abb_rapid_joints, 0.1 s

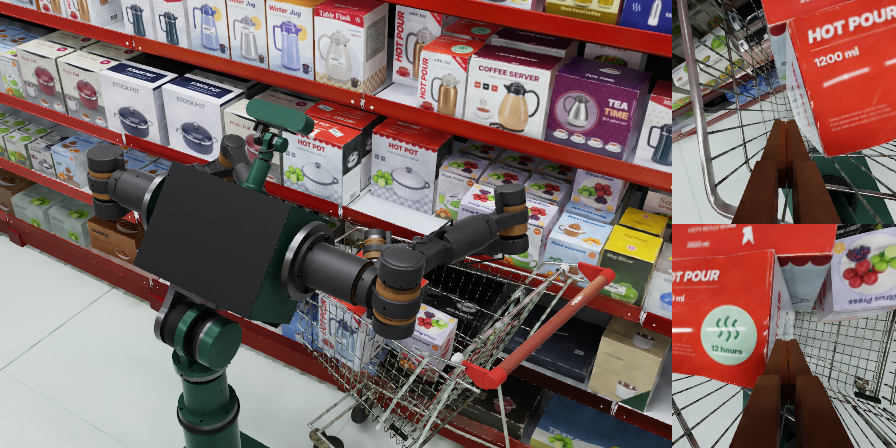R joints 33 77 -17 -127 40 81 126, 461 -178 -23, 49 24 -84, -1 -96 -28, 0. L joints -36 104 15 -109 -57 93 -103, 475 13 -3, 47 -5 -88, -36 -92 -14, 0. Base. Head 0 39. Camera -827 -906 1237, 69 46 -56, 55 -83 0
T_ROB_R: MoveAbsJ [33.0,76.6,-16.6,-126.8,40.0,81.3,126.4], vmax, fine, tool0;
T_ROB_R: g_MoveTo 0.0;
T_ROB_L: MoveAbsJ [-35.5,103.7,14.5,-109.0,-56.8,92.5,-102.6], vmax, fine, tool0;
T_ROB_L: g_MoveTo 0.0;
Set_base [0.0,0.0,0.0];
Set_head [0.0,38.7];

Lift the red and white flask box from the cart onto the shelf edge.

T_ROB_R: MoveAbsJ [32.1,76.2,-17.6,-125.4,38.7,79.9,125.8], vmax, fine, tool0;
T_ROB_L: MoveAbsJ [-34.8,103.4,15.9,-107.7,-55.6,91.0,-101.9], vmax, fine, tool0;
Set_base [0.0,0.3,0.0];
